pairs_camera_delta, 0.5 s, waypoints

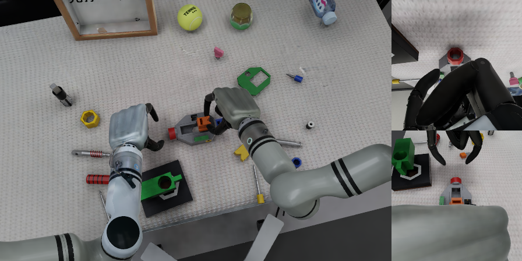R 28 -23 765, -70 36 62, -20 -93 31, 19, tips -15 98 107, -32 116 133, -29 87 77, -41 86 60, -60 81 54. L -87 0 751, 66 5 75, -22 -94 26, 47, tips 19 89 119, 42 126 140, 36 84 80, 49 85 63, 64 81 53. Camera 770, 0 -32 -95

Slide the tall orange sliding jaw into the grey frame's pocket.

R: rotation rx=+0.0 ry=+0.0 rz=+0.1 grip=-19 thumb thumb_x=+0 thumb_y=+0 thumb_z=+0 | L: position x=+17 y=+0 z=+19 rotation rx=-3.0 ry=+2.1 rz=-0.6 grip=-3
